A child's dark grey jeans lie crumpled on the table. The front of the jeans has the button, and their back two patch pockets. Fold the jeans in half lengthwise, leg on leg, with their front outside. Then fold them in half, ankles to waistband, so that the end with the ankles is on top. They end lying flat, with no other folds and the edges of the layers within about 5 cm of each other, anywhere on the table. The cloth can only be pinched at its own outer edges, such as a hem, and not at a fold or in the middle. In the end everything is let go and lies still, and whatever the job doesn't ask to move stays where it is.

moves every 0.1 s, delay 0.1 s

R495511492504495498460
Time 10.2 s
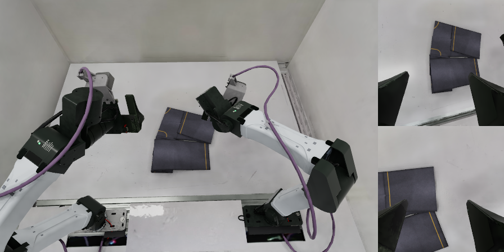C560 R538676358524563574594505465087 L460640339525553581596475486086

R489523485507489495460
R490521486508490496463
R483513489513487497491
R480505495519487500494
R484500497518490500500
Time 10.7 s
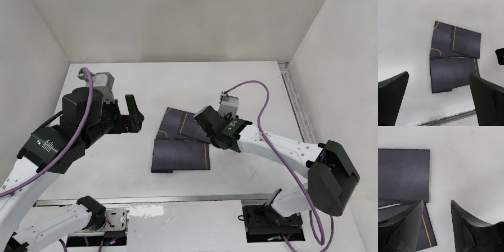C560 R537689351519562576597498477040 L460640339525553581596475486086

R483502496518489500500
R482498500518491502500
R484501498518491502500
R487495501515494502500
R486491504514495504500
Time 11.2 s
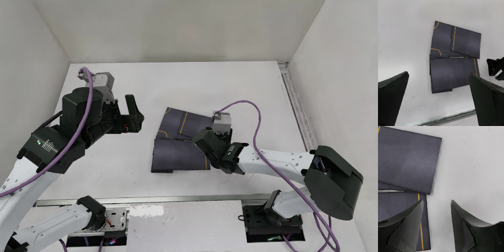C560 R533698345508552585600494494040 L460640339525553581596475486086

R487489504514496504500
R489494501512496503500
R490495499511496502500
R490494501510497503500
R491495501509498502500
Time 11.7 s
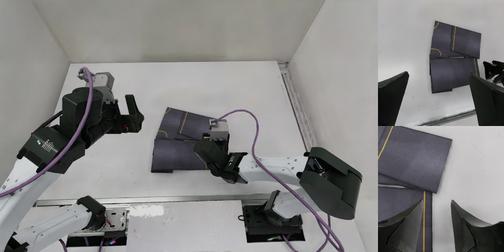C560 R531700344502546589600495500040 L460640339525553581596475486086

R492497501508498502500
R493498500508498501500
R495497501507499501500
R495494502506500501500
R496492504505501502500
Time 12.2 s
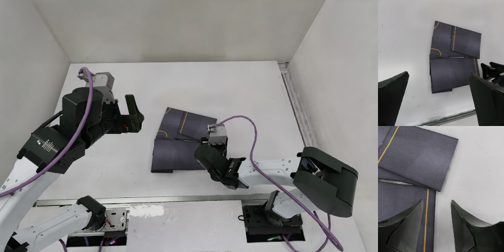C560 R529702343497541591600495505040 L460640339525553581596475486086

R497492503505501502500
R497492503505501502500
R498493503504501502500
R498494502503501501500
R499497501
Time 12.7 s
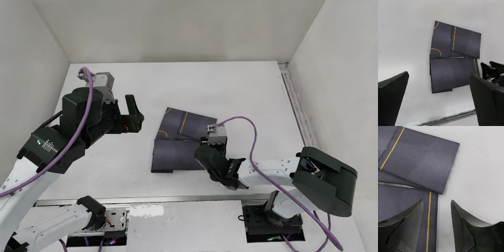C560 R528700344497538592600497505040 L460640339525553581596475486086

hold
hold
hold
hold
R498513501505501500500
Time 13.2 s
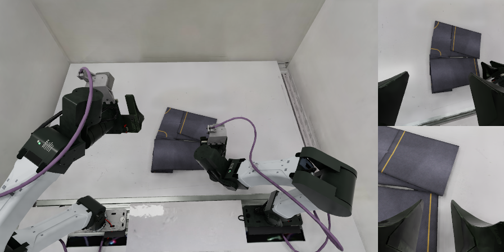C560 R528700344497537593600497504040 L460640339525553581596475486086

R497522501508502500500
R497525501509502500500
R497518502508502503500
R493505506509502507500
R493502506508502508500
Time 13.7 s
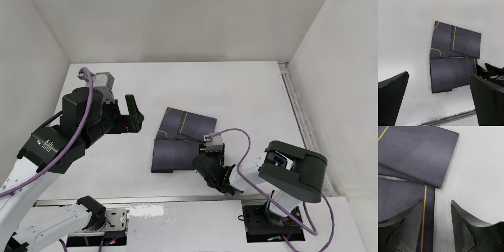C560 R529710343500533594599490504040 L460640339525553581596475486086

R495502504505501505500
R497502503503501504500
R497502502503500504500
R498505501502500503500
R499508500
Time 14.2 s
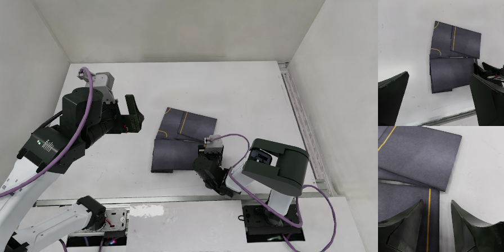C560 R527712345500527596600495502040 L460640339525553581596475486086

R499507500
R498507500
R499506499
R499506498
R500506498497498498500
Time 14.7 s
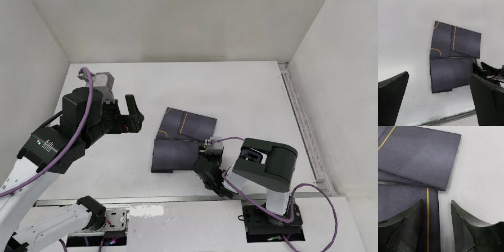C560 R527714345501524597600498500040 L460640339525553581596475486086

R500506498497498498500
R500506498497498498500
R500506498497498498500
R500506498497498498500
R500506498497498498500
R500506498498498498500
R500506498498498498500
R501505498498498498500
R501505498498499498500
R501505498
R501505498
R500504498
R500504499
R500504499
R500503499
R500503499
R500503499
R500503499
R500503499
R500503499
R500503499
R500503499499499499461
R500503499499499499461
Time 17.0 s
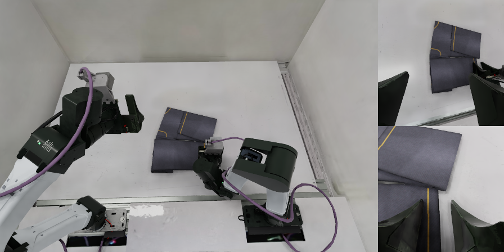C560 R526714345500525597600499500033 L460640339525553581596475486086

R503503499499500497474
R504503498499500497490
R504503498499499497490
R504504498499499497490
R504503498499500497490
R504503498499500497490
R504503499499500497490
R504504498499499497490
R500483495
R497463493
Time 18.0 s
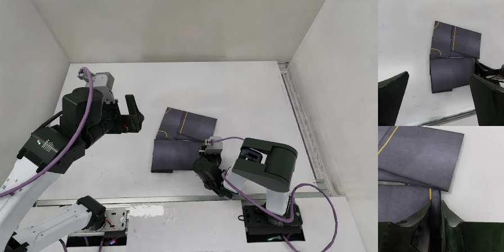C560 R526714345500525597600500501012 L460640339525553581596475486086

R490443492499499500490
R480426497502500505490
R471416503504502510490
R470414505505503511490
R473415506504503511490
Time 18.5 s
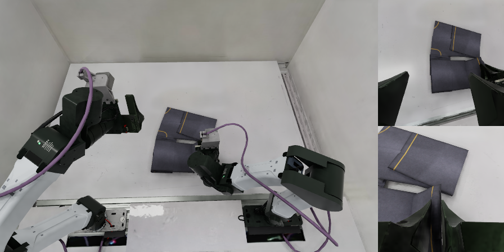C560 R521697342495531595600495507012 L460640339525553581596475486086

R475413506504503512490
R483432506505504512490
R483428506505503514490
R483424506505502515490
R484430507506502516490
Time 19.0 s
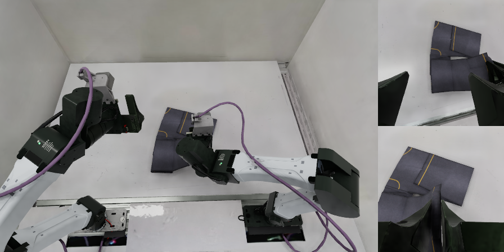C560 R513677343492534594600497509012 L460640339525553581596475486086

R481416508507502520490
R482413508507502520490
R485424508507503519490
R483416509507503521490
R485418508505502520490
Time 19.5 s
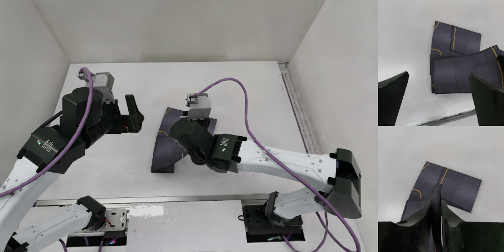C560 R506657344486533593599506513012 L460640339525553581596475486086

R488428508505503518490
R487420510506502521490
R490420510505502520490
R488408511504500522490
R492420511505502522490
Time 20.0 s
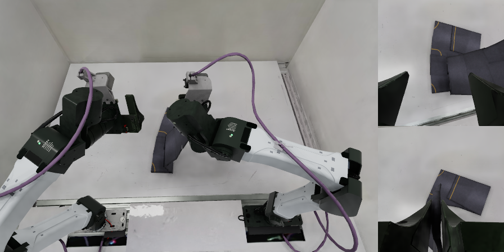C560 R501641344480534592598514517012 L460640339525553581596475486086

R496420510504502522490
R497421509503501522490
R497429509504502520490
R498419510505501523490
R502416509505500523490
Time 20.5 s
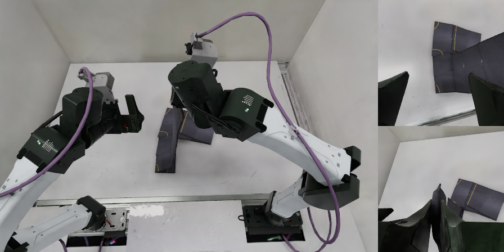C560 R496618346471532590594529520012 L460640339525553581596475486086

R501426510506501522490
R503419510506501524490
R505442505505502518490
R504448506506503517490
R506465505506504513490
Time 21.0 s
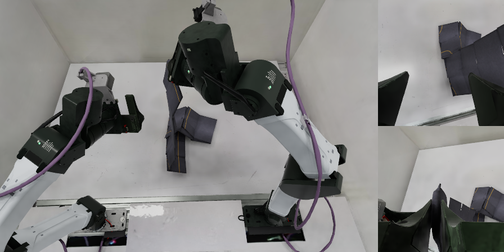C560 R494599348462529588588542524012 L460640339525553581596475486086

R507470505506505512490
R506466507507505514490
R506463508508506515490
R505463507508506515490
R504463506508505515490
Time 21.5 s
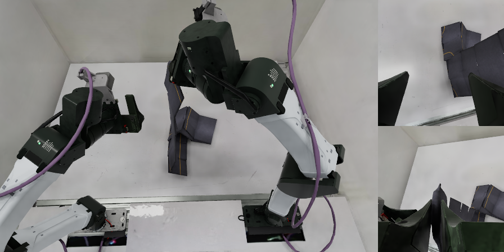C560 R495600347462531587588541523012 L460640339525553581596475486086

R503465505508504514490
R502471504507503511490
R502477502505502509490
R501483501504501507490
R499489500502500504490
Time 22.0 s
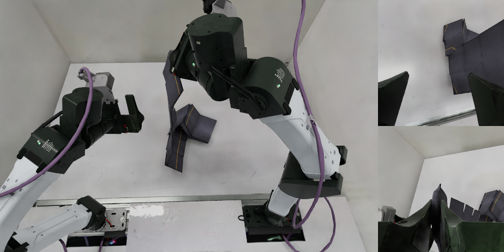C560 R496593349464523590585548522012 L460640339525553581596475486086

R498496500
R497502500
R496507501
R496508501499499498490
R495508501499499498490
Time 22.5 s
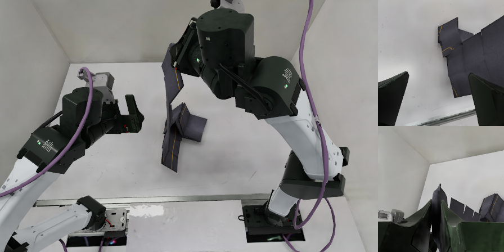C560 R497589349463519591583551523012 L460640339525553581596475486086

R496508501
R497506500
R498504500
R499502499
hold
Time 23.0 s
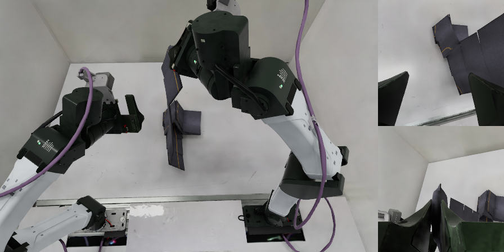C560 R496591349464520591584550522012 L460640339525553581596475486086

hold
R501497499
R501496498
R502497499
R502497499
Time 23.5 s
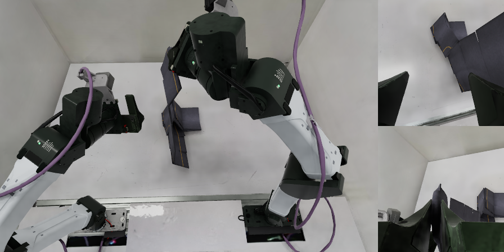C560 R495592349463521591584550523012 L460640339525553581596475486086

R502497499
R501498500
hold
hold
hold
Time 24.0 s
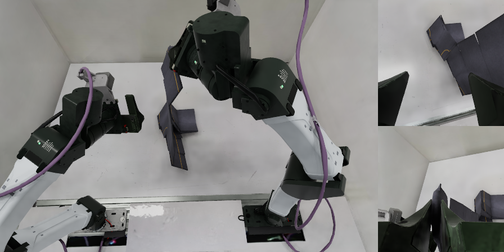C560 R496591349463520591583550523012 L460640339525553581596475486086

hold
hold
hold
hold
hold
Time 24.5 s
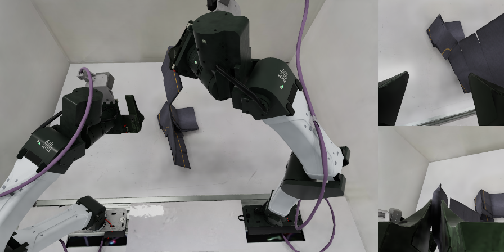C560 R496591349463520591583550523012 L460640339525553581596475486086

hold
hold
hold
hold
hold
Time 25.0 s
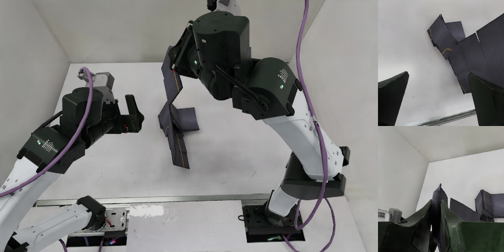C560 R496591349463520591583550523011 L460640339525553581596475486086

hold
hold
hold
hold
hold
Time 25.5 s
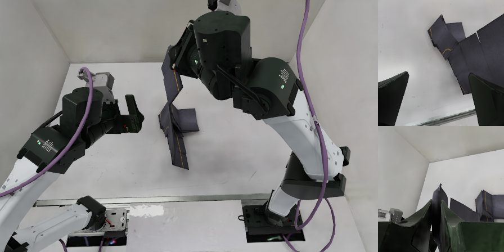C560 R496591349463520591583551523011 L460640339525553581596475486086

hold
hold
hold
hold
hold
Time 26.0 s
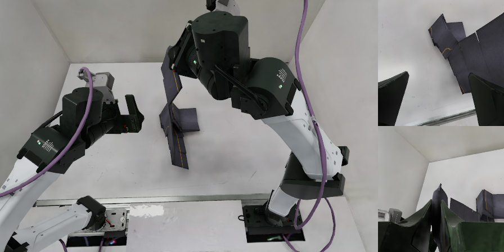C560 R496591349463520591583550523011 L460640339525553581596475486086

hold
hold
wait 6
R501487496507501496490
R502473493514502493490
R504462491520504490490
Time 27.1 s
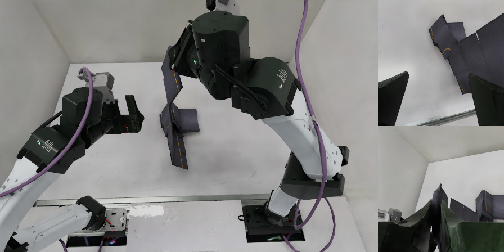C560 R496591349463520591583550523011 L460640339525553581596475486086

R503456489524505489490
R504456491524507487490
R505456493524509486490
R507456493524511485490
R506457493523512484490
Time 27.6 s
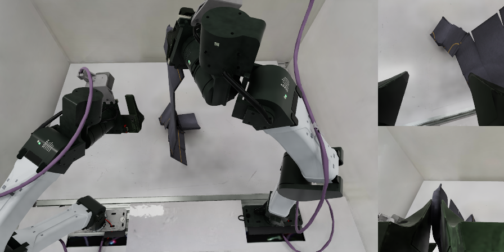C560 R496575346467498595590529532011 L460640339525553581596475486086

R505469495517509488490
R503482497510507492490
R502492499505504495490
R500498498502502497490
R496501497
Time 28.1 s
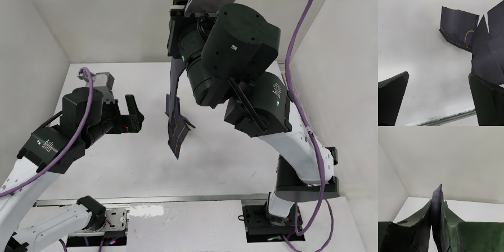C560 R499565345476485596595515526011 L460640339525553581596475486086

R495502497
R494503497
R495503499
R497502499
hold
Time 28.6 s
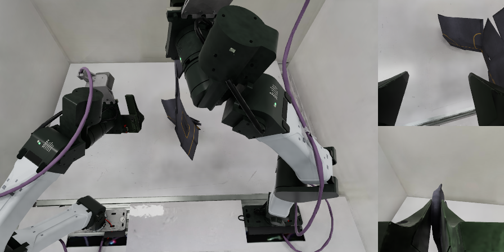C560 R498565345476485596596513526011 L460640339525553581596475486086

hold
hold
hold
hold
hold
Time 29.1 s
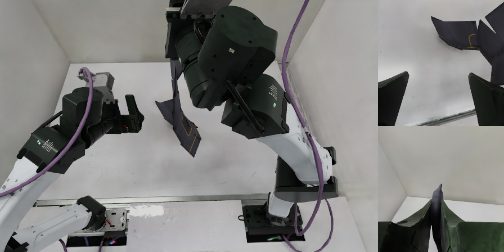C560 R498565344476485596596513526011 L460640339525553581596475486086

hold
hold
hold
hold
hold
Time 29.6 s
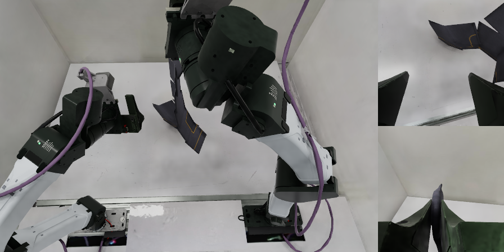C560 R498565344476485596596513526011 L460640339525553581596475486086

hold
hold
hold
hold
hold
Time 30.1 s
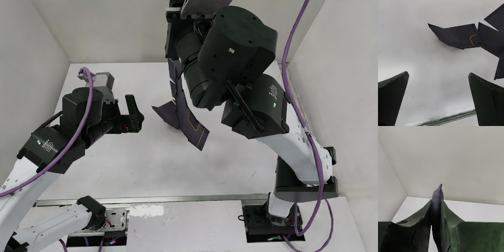C560 R498565344476485596596513526011 L460640339525553581596475486086

hold
hold
hold
hold
hold
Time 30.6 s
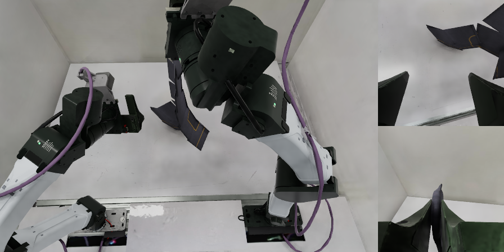C560 R498565344476485596596513526011 L460640339525553581596475486086

hold
hold
hold
hold
hold
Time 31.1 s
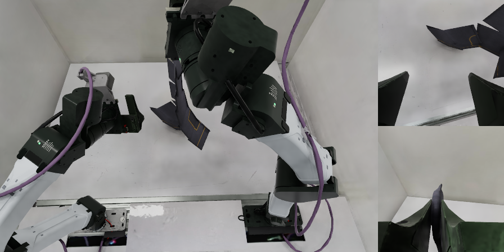C560 R498565344476485596596513526011 L460640339525553581596475486086

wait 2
R510512503497501499490
R521523505494503498490
R528525506493504499490
R541518505494506503490
R548515506494507506490
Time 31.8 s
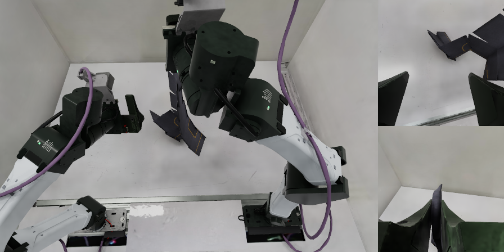C560 R499575345475492597596507525011 L460640339525553581596475486086

R547517506494507505490
R546519507494508505490
R543523508494508505490
R541528508493508504490
R541529508493508504490
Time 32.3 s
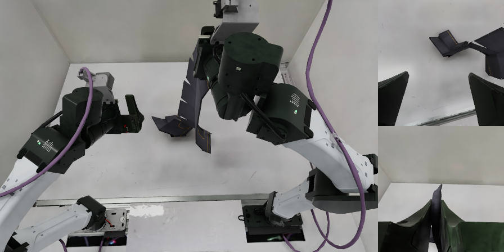C560 R512583347482499598598511518011 L460640339525553581596475486086

R541528508493508504490
R541528507494507504490
R531518505496505504490
R530519504496504504490
R529520504496504505490
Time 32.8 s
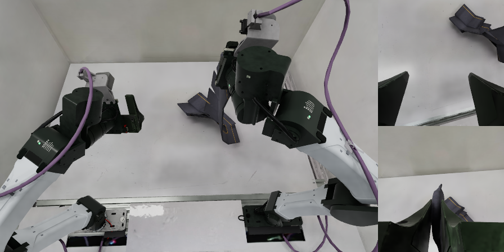C560 R527596350492508599599514507011 L460640339525553581596475486086

R534528506495505504490
R529520505497504504490
R528518504497503504490
R527520504497503505490
R531526506496503504490
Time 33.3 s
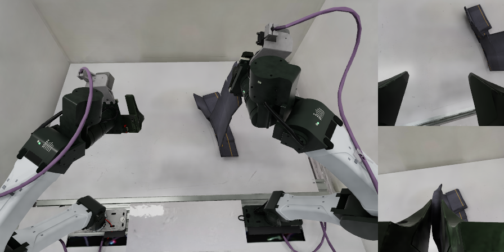C560 R537607351496514599599516502011 L460640339525553581596475486086

R525518505498503504490
R524517504499502505490
R523518505499501505490
R529524507498502505490
R523513507500502505490
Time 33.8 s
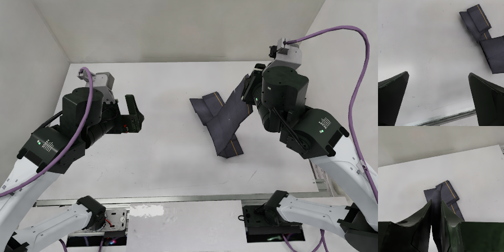C560 R549619352500522598598517496011 L460640339525553581596475486086

R519512506502501506490
R518513507503500506490
R525521509502501505490
R520511508503501504490
R517509508504499504490
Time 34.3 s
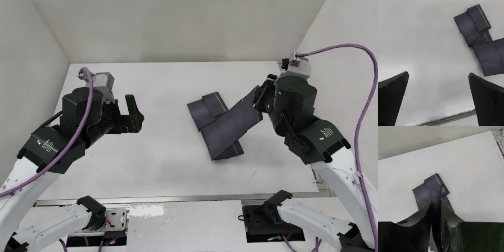C560 R560632354504528596598520490011 L460640339525553581596475486086

R517510508505498503490
R523519509505498502490
R520510508505499501490
R516508509506497500490
R516507511507497500490
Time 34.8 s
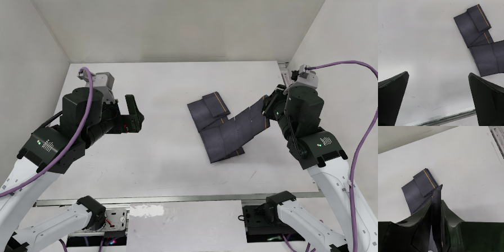C560 R569643355505532595597523487011 L460640339525553581596475486086

R523516511507497500490
R520510509507498499490
R517507510508497498490
R516506511509496498490
R522514512508497497490
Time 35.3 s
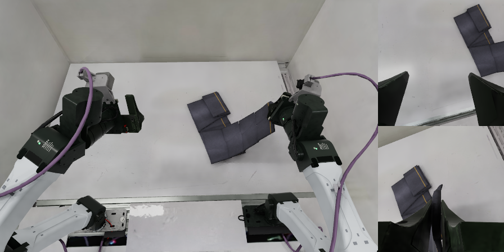C560 R576654356504533594596524487011 L460640339525553581596475486086

R520508510508498497490
R516507511508496495490
R516508512509495494490
R522517512508496493490
R520512511507497494490
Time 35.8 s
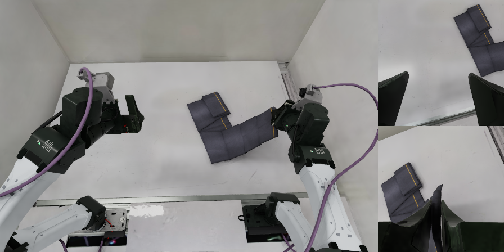C560 R584666357504533594596524487011 L460640339525553581596475486086

R518511511508496493490
R518509513510495492490
R523517513509496491490
R520511511508497492490
R519509512509496491490
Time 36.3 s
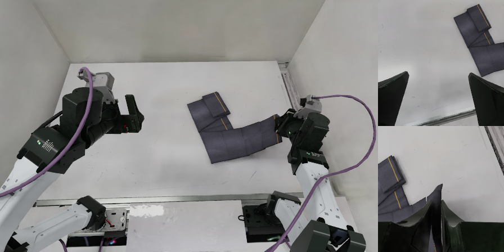C560 R591680358504535593597522488011 L460640339525553581596475486086

R520507513510495490490
R524515513510496489490
R525522511508497488490
R523521512509495487490
R520509513511495487490
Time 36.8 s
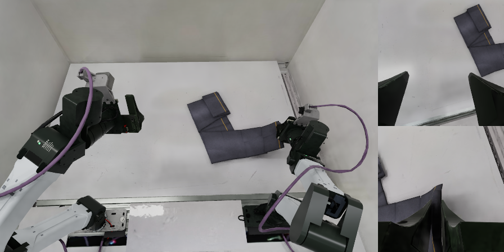C560 R597692359503537593598519489011 L460640339525553581596475486086

R521506514512496486490
R519503513512496485490
R518504513512496486490
R515497511511497488490
R515493510511497488490
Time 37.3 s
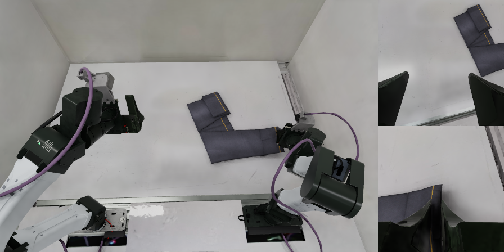C560 R603706360502536593599512493011 L460640339525553581596475486086

R514490510511498488490
R514494509509498489490
R512498506507499491490
R512496506507499491490
R512494506507499491490
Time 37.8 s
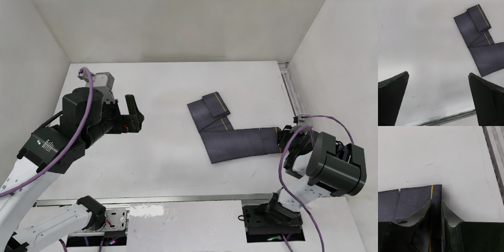C560 R605709362502533594600507496011 L460640339525553581596475486086

R512495506507499492490
R511496506506499492490
R511495505506499493490
R510492505506500493490
R510488505506500493490
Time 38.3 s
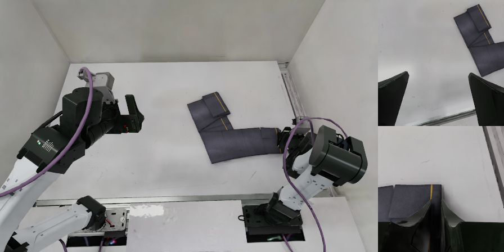C560 R606712362501532595600504497011 L460640339525553581596475486086

R509488505506500494490
R508489504505500494490
R508490504505500495490
R507492503504500495490
R505494503503500497490
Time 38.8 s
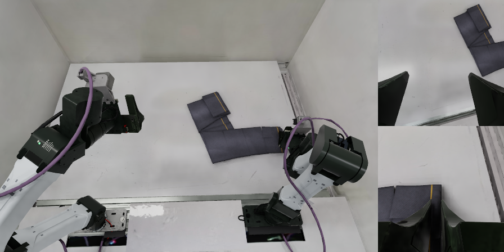C560 R607710363502529596600501497011 L460640339525553581596475486086

R502497502
hold
hold
hold
hold
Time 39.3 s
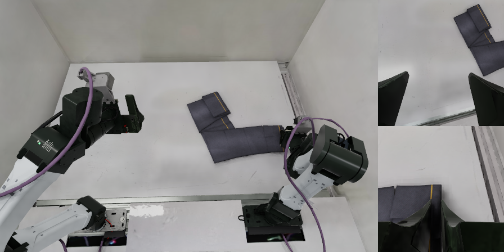C560 R608709363503527596600499498011 L460640339525553581596475486086

R496486500500500499490 L487495504500500502500
R492472500 L475491508501501503500
R488458500500499497490 L464486511501501505500
R490466499 L474485507502503504500
R487475497495500499490 L479483504502507504500
R486484496491502501490 L478485504501509505500
